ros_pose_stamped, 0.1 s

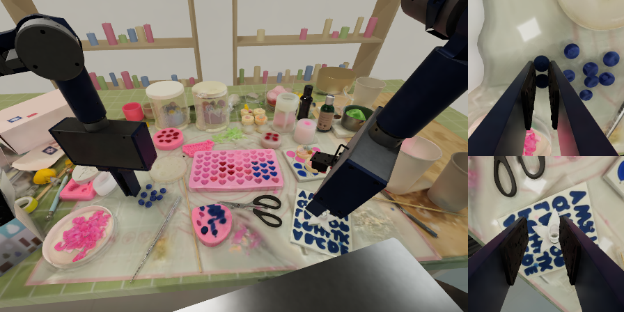R 284 -227 66, 17 11 -98, 57 -82 1, 29. L 460 131 20, 0 0 -100, -39 -92 0, 11. Base. Head -16 42. Camera 112 -15 385, 72 -20 -67, -28 -96 -1
right_pose: {position: {x: 0.2837, y: -0.2273, z: 0.0658}, orientation: {x: -0.950, y: -0.295, z: -0.098, w: 0.028}}
right_gripper: {position: 0.0292}
left_pose: {position: {x: 0.4601, y: 0.1312, z: 0.0205}, orientation: {x: -0.980, y: 0.199, z: 0.002, w: 0.001}}
left_gripper: {position: 0.0105}
base: {forward: 0.0000, left: 0.0000, turn_left: 0.000}
head: {pan: -0.278, tilt: 0.732}

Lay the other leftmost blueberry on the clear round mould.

right_gripper: {position: 0.0303}
left_pose: {position: {x: 0.4619, y: 0.1299, z: 0.0310}, orientation: {x: -0.980, y: 0.198, z: 0.002, w: 0.002}}
left_gripper: {position: 0.0047}
